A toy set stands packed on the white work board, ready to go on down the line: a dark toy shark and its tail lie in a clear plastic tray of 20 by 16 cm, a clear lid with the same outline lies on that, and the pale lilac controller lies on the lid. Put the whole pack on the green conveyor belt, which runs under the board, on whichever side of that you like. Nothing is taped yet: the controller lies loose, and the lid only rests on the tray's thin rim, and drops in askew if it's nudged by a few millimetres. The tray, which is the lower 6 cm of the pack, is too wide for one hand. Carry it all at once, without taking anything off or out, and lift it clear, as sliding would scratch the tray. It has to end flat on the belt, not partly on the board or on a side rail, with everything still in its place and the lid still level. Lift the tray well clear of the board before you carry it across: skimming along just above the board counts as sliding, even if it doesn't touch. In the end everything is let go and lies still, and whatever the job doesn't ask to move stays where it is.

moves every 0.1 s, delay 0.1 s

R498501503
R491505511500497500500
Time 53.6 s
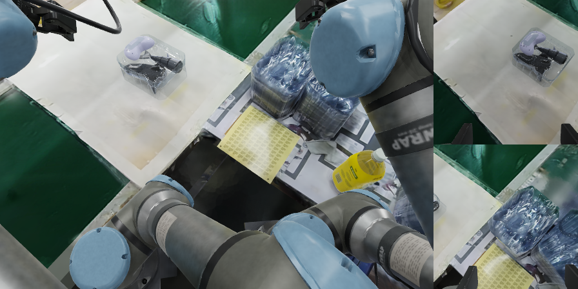C564 R553593356496587549600499509087 L423594342494587549599501510087

R481511522501494500500
R470519533501491500500
R460527542502489499500
R452534548502486499500
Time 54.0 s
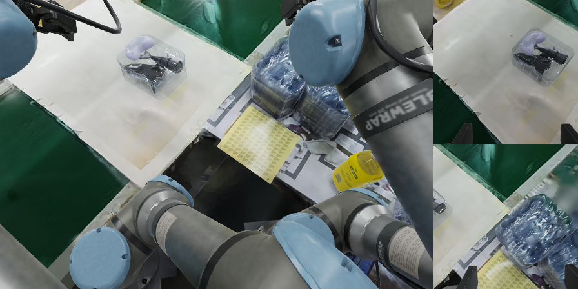C564 R546597364493587549599499517087 L423594342494587549599501510087

R445542550502484499500
R440548549502482500500
R435555547503481499500
R433560542504480499500
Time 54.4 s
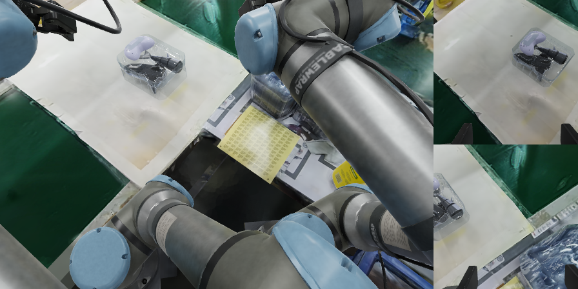C564 R529609380485585550594497533087 L423594342494587549599501510087

R433565535504480499500
R435568528504480500500
R438569520504480500500
R442567513504481499500
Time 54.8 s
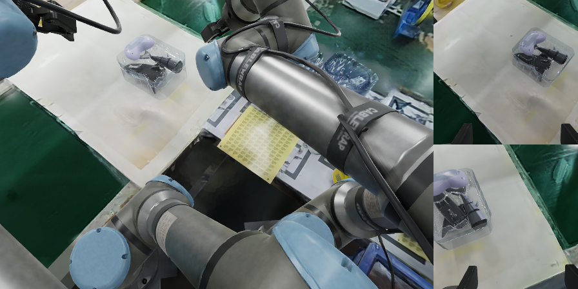C564 R502635394471583548581494558087 L423594342494587549599501510087

R448564505505482499500
R454560500505483499500
R461555495504484500500
R467547493503486500500
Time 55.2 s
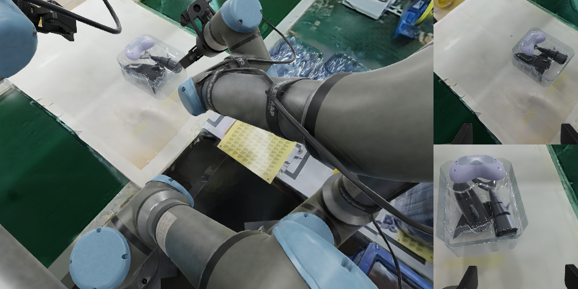C564 R483658396461580546566489574087 L423594342494587549599501510087

R475538492503489500500
R482528493503492500500
R490517495501495500500
R495508497
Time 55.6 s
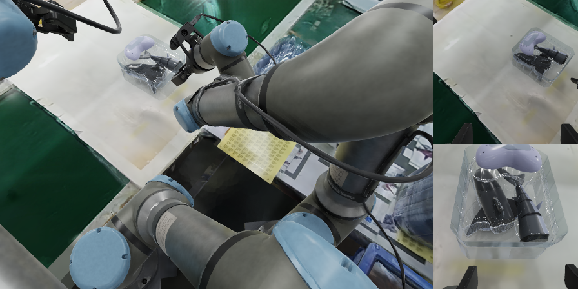C564 R474670394455578543556486582087 L423594342494587549599501510087

R499502499
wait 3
L500500501
L499500503499502500500
L498499506499505500500
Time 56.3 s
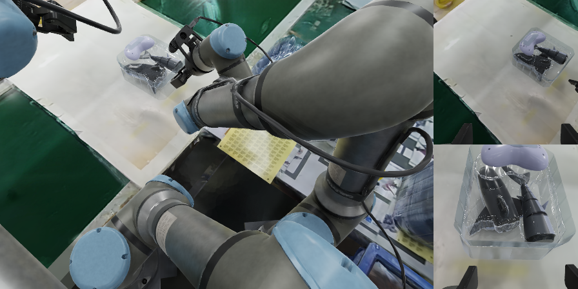C564 R474672393455578542554487583087 L423594343494587549599501510087

L496499510498509501500
L496498513498512501500
L495499517498515501500
L494499520498517501500
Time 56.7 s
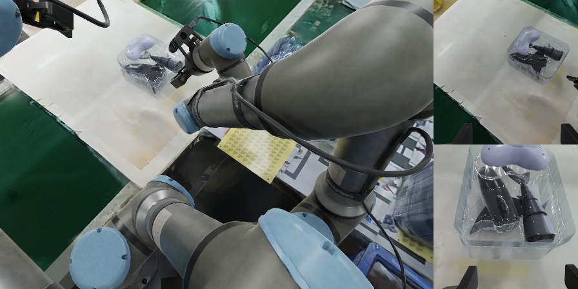C564 R474672394455578542554487583087 L422594346499588547600502499087

L493501524498519501500
L492502526497521501500
L491503529498524500500
L490505532498526500500
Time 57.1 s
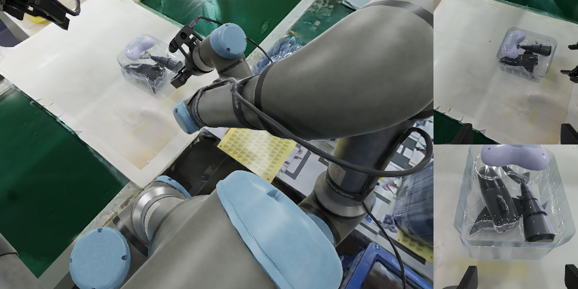C564 R474672394455578542554487583087 L419595355509590543597502474087

L490508535499527500500
L490511537500528500500
L490513539501529499500
L490516541502530498500
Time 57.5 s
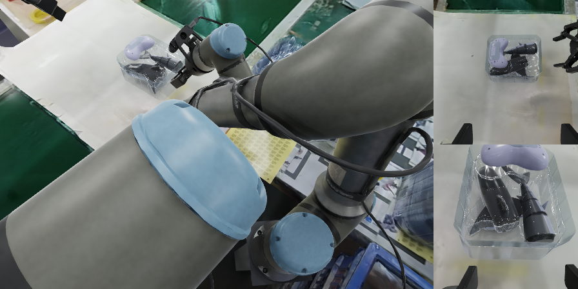C564 R474672394455578542554487583087 L416598367523590537582502443087

L491520543503530498500
L492524544504531498500
L493528545505531497500
L494531545505531497500
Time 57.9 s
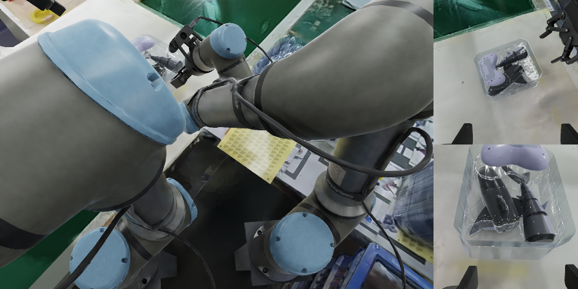C564 R474672394455578542554487583087 L412606383538588528555503416087

L495535545506530496500
L497537544508530496500
L498541543509529494500
L500543541509528494500
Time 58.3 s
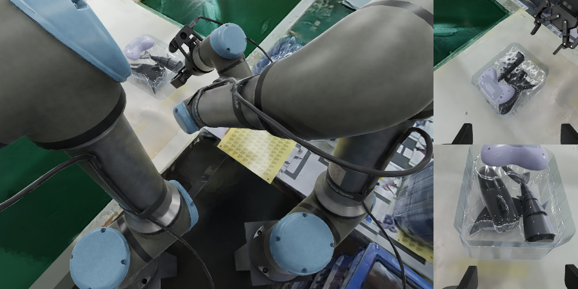C564 R474672394455578542554487583087 L411618399551584518520509402087

L501545539509527494500
L503546537510525494500
L505547535510524493500
L507548532510522493500
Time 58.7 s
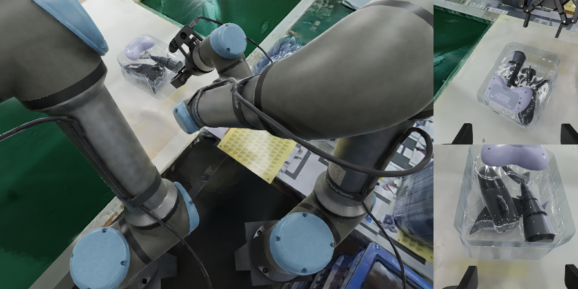C564 R474672394455579542554487583087 L411635413562578509488520403087

L508547529510521493500
L508546526510519493500
L509543523510517493500
L509541520509515494500
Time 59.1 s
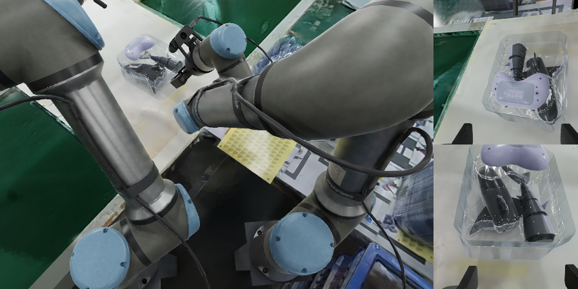C564 R474672394455579542554487583087 L414652423570571501466534412087

L509537517508513494500
L508533514507511495500
L507528511506509495500
L506523509505507497500
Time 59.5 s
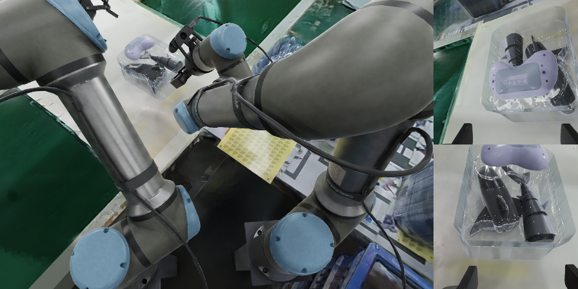C564 R474672394455579542554487583087 L417665429575566496456545423087

L505517507504506497500
L504510504502503498500
L502504502
hold
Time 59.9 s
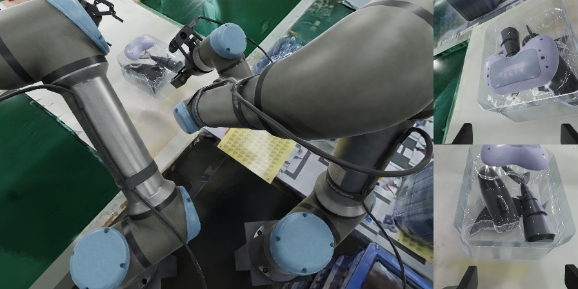C564 R474672394455579542554487583087 L418670431577564494453550427087

hold
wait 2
R498506501 L500506500500500500460
R497512503 L500512499500500501460
R496516504501500501500 L500516499500500501460
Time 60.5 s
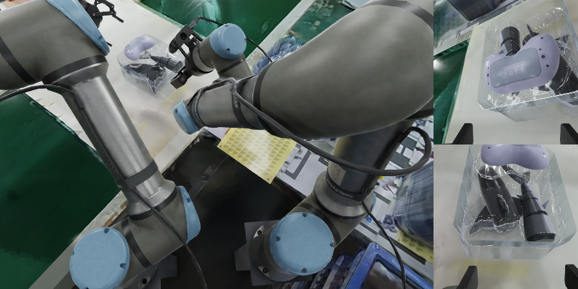C564 R473673394455579542554487583087 L419671431577564494453550427078

R496515504 L501516498500500501460
R497515503 L501516499500500500460
R497515502 L501517499500500500460
R497515502 L501516499500500500464
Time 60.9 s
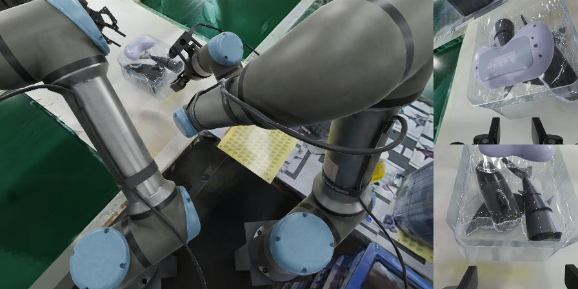C564 R472679395454578543554486583087 L419677431576565494452550427028

R498515502 L501516499500500500480
R498515501 L502517498500500500493
R498514501 L502516499
R498513501 L502515498
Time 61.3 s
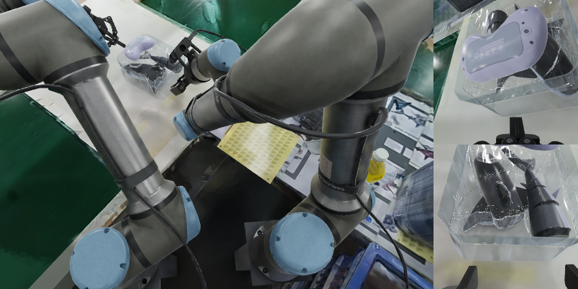C564 R472684396454578543555486583087 L419683431576565494452550428000

R499512501 L502513499
R498510501 L502512498
R498509501 L502511498
R497508501 L502510498
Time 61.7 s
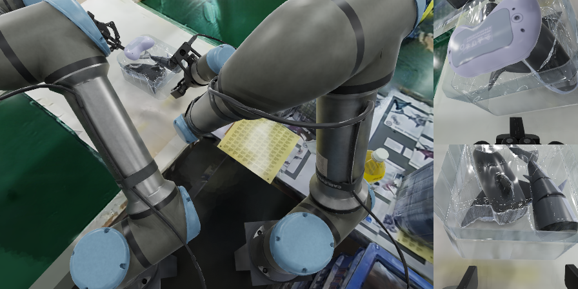C564 R471688396454578543554487583087 L420687430576565494452550428000

R497507501 L503509498
R497506501 L503508498
R498506502 L503507498
R498506501 L502506499
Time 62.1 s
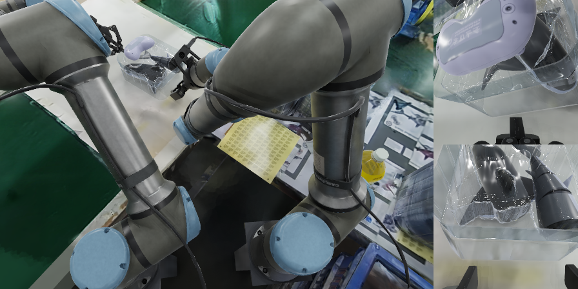C564 R470691396454578543554487583087 L421690430576565494452550428000

R498505501 L502505499
R498502501 L502504498
R497501502 L503502497
R496500502 L503501497
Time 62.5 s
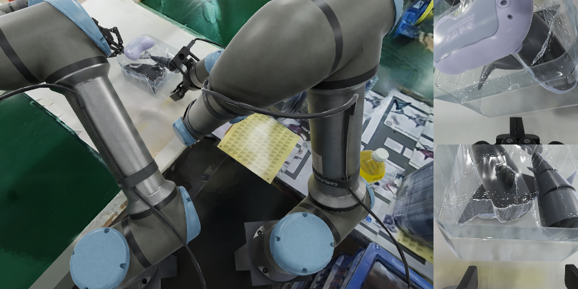C564 R470693397454578543554486583087 L421692429576565494452550428000

R497501502 L503499498
R497501501 L503499499
R498501501 L503499499
R498501501 L502498499
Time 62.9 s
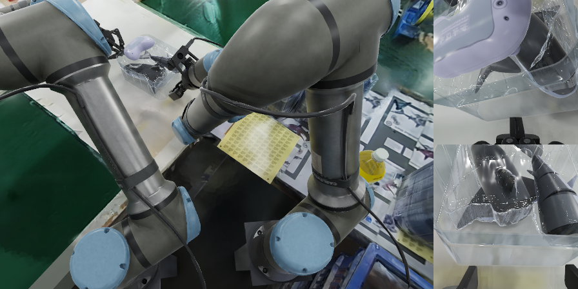C564 R469693398454578543554486583087 L422693428576565494452550427000

R498500501 L502498498
R497500501 L502498498
R497500501 L503498498
R497501502 L502498499
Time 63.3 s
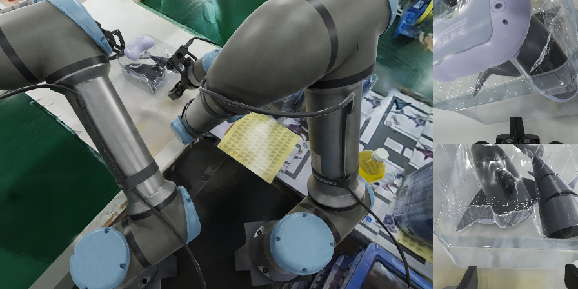C564 R468693398454578543555486583087 L423693428576565494452550427000

R498501501 L502498499
R498501501 L502499499
R498500501 L503499499
R497500501 L502499499
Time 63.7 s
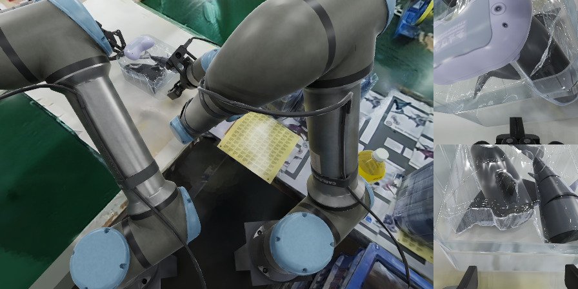C564 R468693398454578543555486583087 L424693427576565494452550427000

L501498499
L501498499
L501498499
L501498499
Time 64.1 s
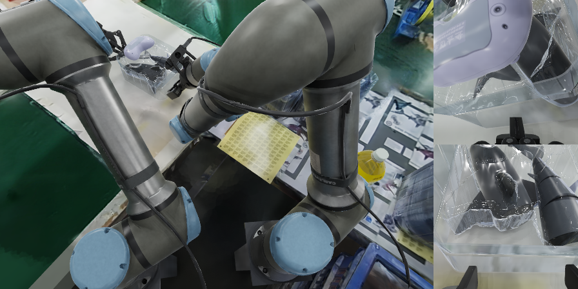C564 R467693399454578543555486583088 L424693427576565494452550428000

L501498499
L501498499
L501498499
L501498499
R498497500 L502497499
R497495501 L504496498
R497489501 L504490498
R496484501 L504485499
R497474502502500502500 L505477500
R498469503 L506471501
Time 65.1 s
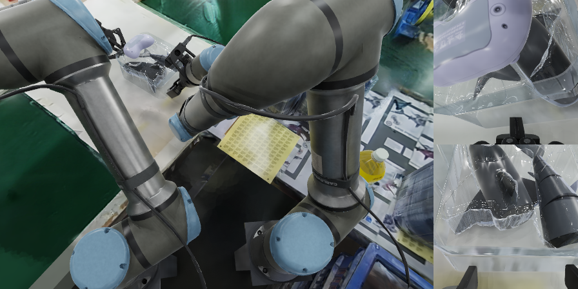C564 R467691399455578543555487583088 L424690427576565495452550428000

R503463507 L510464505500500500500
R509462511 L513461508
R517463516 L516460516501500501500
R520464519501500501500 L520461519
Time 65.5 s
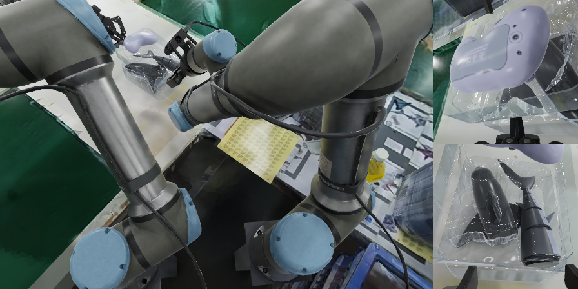C564 R468680401454577544555486582087 L427680429576565495453550427000

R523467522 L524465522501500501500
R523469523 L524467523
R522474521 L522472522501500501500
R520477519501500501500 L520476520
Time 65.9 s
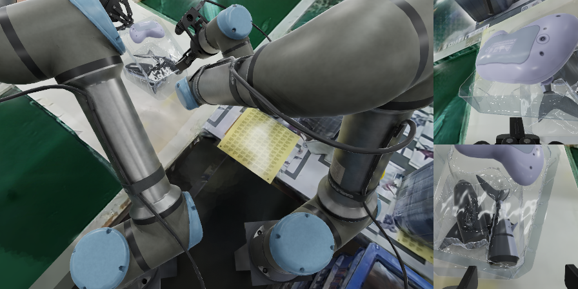C564 R476669408453577544555486582087 L435667436575565495452550428000

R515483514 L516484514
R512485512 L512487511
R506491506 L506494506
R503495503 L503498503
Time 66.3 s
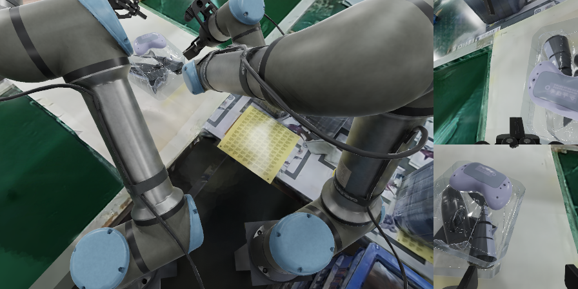C564 R483662414453576545555486582087 L442660442575566495452550428000

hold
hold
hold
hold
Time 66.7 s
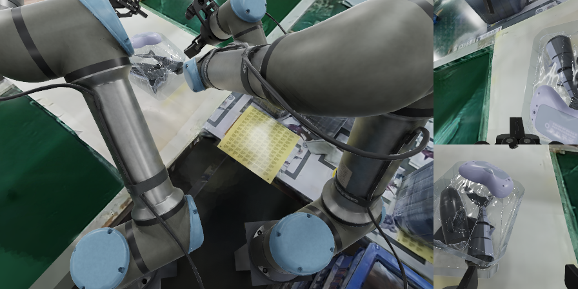C564 R483661415453576545555486582087 L442660443575566495452550428000

R497498495499501500500 L496500501501501501500
R493498490498502501500 L492500502
R491498486497503501500 L489500503501502501500
R491499486497504501500 L488501503
R491499486497504500500 L489502503500502501500
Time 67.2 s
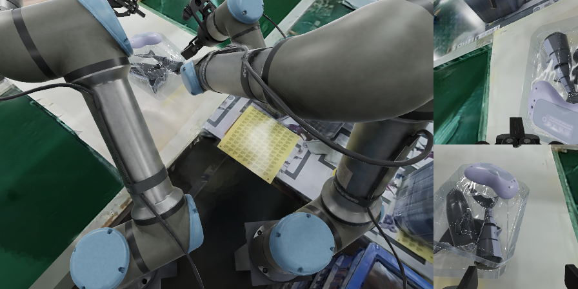C564 R481660411453577544557488581087 L440660444574567495450550429000

R491500486497504500500 L489503502500502501500
R490501487497504500500 L489504502501503501500
R490502487496504501500 L489505503501503501500
R490502487496505501500 L489506503501503501500
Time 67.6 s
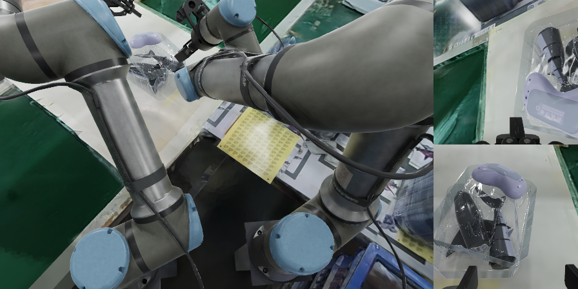C564 R477660407455578544561492578087 L436661444574567493448550431000

R490503487495505501500 L490507503500503501500
R489504488496506500500 L490509502500503501500
R490506488495505500500 L490509502500503501500
R490507489495506501500 L491512502501503502500
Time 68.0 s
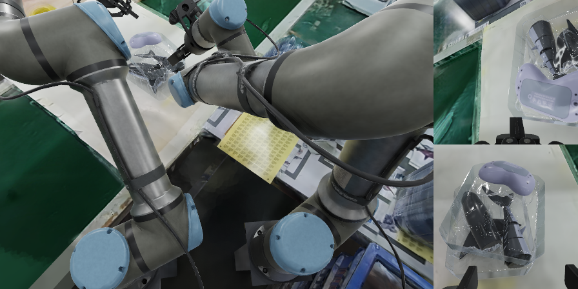C564 R473661402457580542566496575087 L433663445573568491445550433000

R490509490494506501500 L492513501501504502500
R490509491495507501500 L492515501501504502500
R491512492495506500500 L494515501501504501500
R492512493495506501500 L495516501501503501500
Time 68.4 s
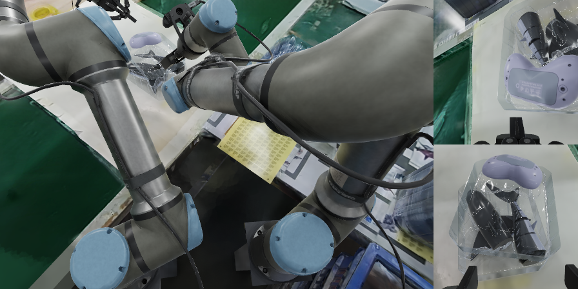C564 R470664399459582540572502569087 L430668446571570488441549436000

R493514494494506501500 L496516500501504501500
R494513496495506501500 L497516499500503501500
R495513497495505500500 L498514499500503501500
R495511499496504500500 L499513499500502501500
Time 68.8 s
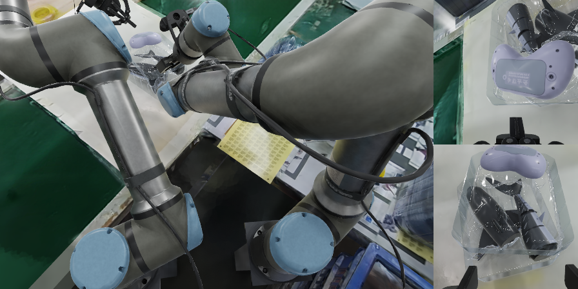C564 R468668397461584538577507563087 L429673446569571486438549439000

R496510499497504500500 L499512499501503501500
R496510499498503500500 L500511499
R497509499 L500511498
R498509499 L500510498
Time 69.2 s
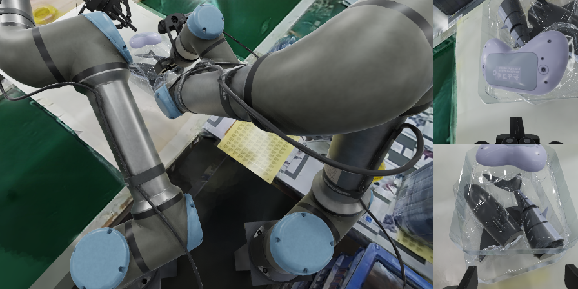C564 R466671397462585537580509560087 L429677446568571485436549441000

R499508499 L500508498
R499508499 L499506499
R499507499 L499505499
R499506499 L499504499
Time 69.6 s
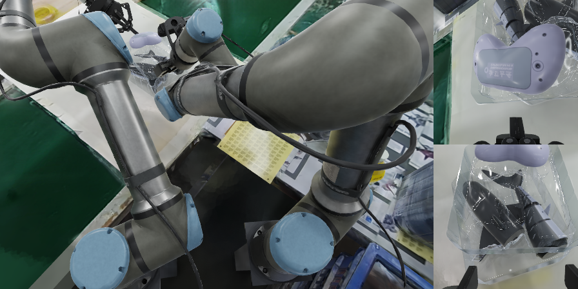C564 R466673396462585537580509560087 L429680445568571484436549441000

R499506499 L500505499
R499506499 L499504499
R499506500 L499502499
R500506500 L499503499
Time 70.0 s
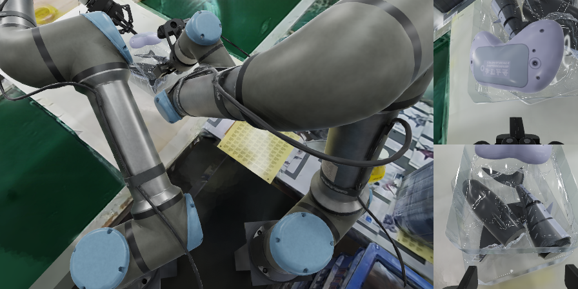C564 R465675396462585537580509560087 L429682445568571484436549441000

R500505500 L499503499
R500504499 L499501499
R500504499 L499502499
R500505499 L499501499
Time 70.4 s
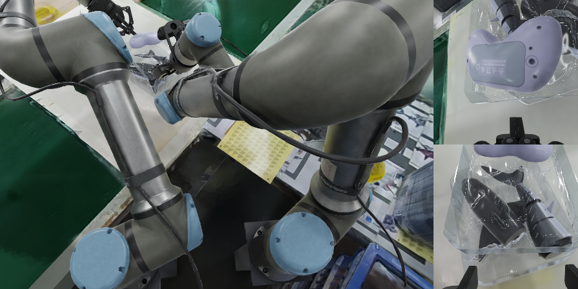C564 R465676396462585537580509560087 L429684445568571484436549441000

R500505500 L499500500
R500505500 L499501499
R500504500 L499501499
R500504499 L499500499
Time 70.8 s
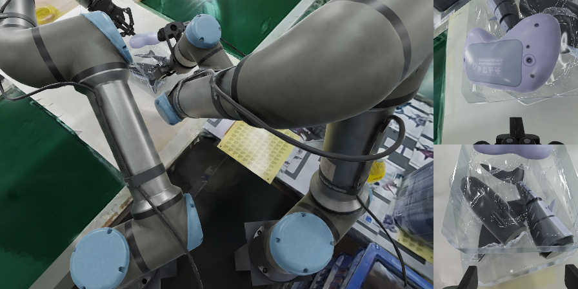C564 R465677396463585537580509560087 L429685444568571484436549441000

R500504499 L499500500
R500505499 L499501499
R500504500
R500503500
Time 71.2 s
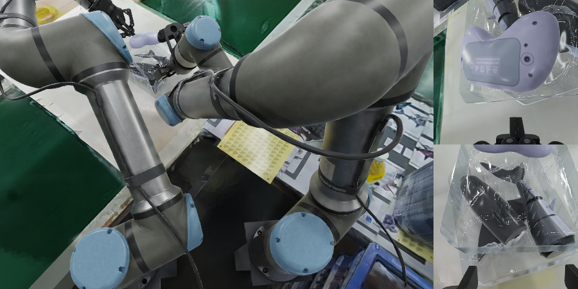C564 R465678396462585537580509560087 L429686444568571484436549441000

R500502500 L499498500
L499498500
hold
hold
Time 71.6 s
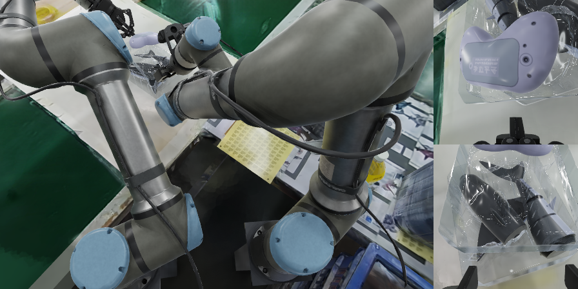C564 R465679396463585537580509560087 L429685444568571484436549441000

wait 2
R499500501 L501500499
R498501502 L502499498
R497501503 L502499497
R498501503500499501500 L502499497
R498500503 L502500497
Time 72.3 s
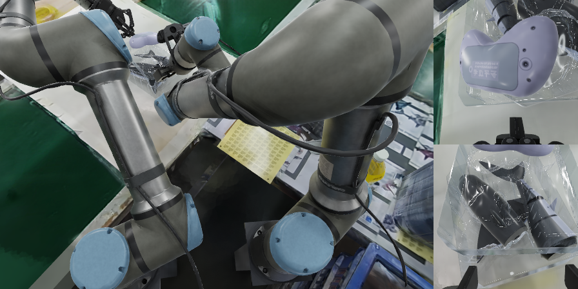C564 R464679397463585537580509560087 L429685443568571484435549441000

R499500503 L502500498
R498500503 L502500498500499501500
R499501502 L502499499
R499501502 L502499498
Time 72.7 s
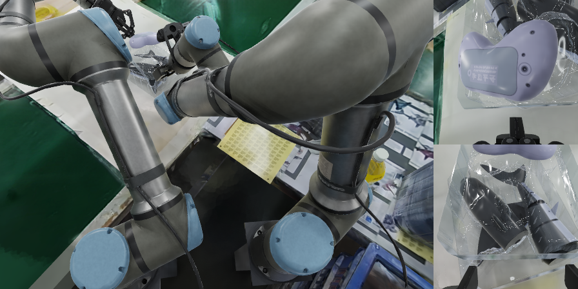C564 R463679398462585536579510560087 L430685442568572485436549441000

R499501502 L502499499
R499500502 L502500498
R499501502 L502500498
R499500502 L503500498
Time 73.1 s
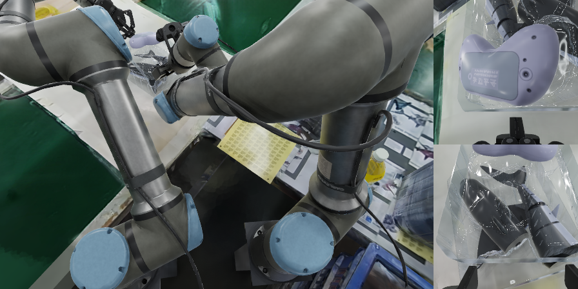C564 R463679398462585536579510560087 L430685442568572485436548441000

R499501502 L502500498
R500500502 L503500499
R500500502 L502500498
R499499502 L502500499
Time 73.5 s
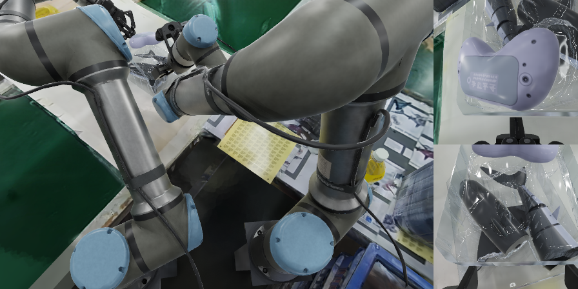C564 R462679399462585536579510560087 L431685441568572485436548441000

L502500499
hold
hold
hold
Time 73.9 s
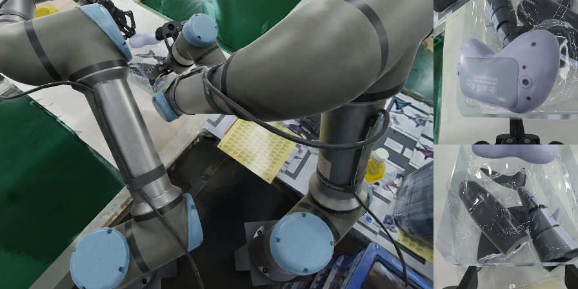C564 R462679399462585536579510560088 L431685441568572485435548441000

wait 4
L502499499
R500499500501500500500 L502498499
R500497500502500500500 L502495499501500499500
R500496500504500500500 L502493499503500499500
R500494501504500500500 L502491500504500499500
R499494501504500500500 L502491500503500499500
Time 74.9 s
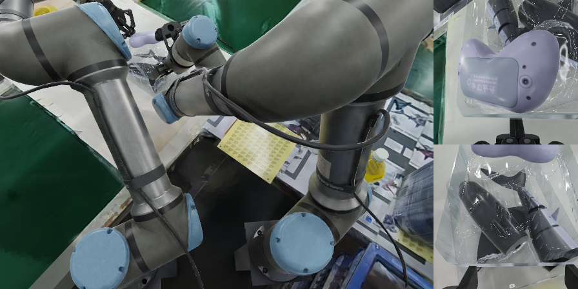C564 R462679399462584538579508560088 L431683441568572487436550442000

R499494501504500500500 L502492499502500499500
R499494500504500500500 L502493499502500499500
R500494500503500500500 L502494499502500500500
R500494501503500500500 L502494499502500500500
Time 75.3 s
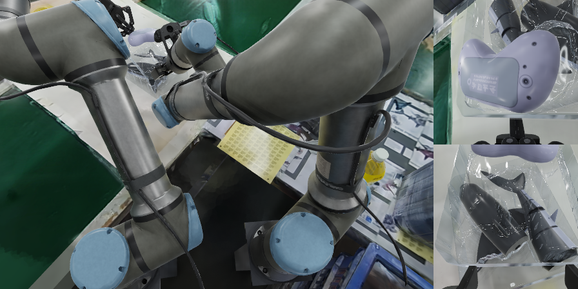C564 R462678399462583542579505561088 L431680441568572490436553444000

R500496501 L501495499502500499500
R500496501503500500500 L502495499
R500496501 L502496499502500499500
R500496500503500500500 L502496498
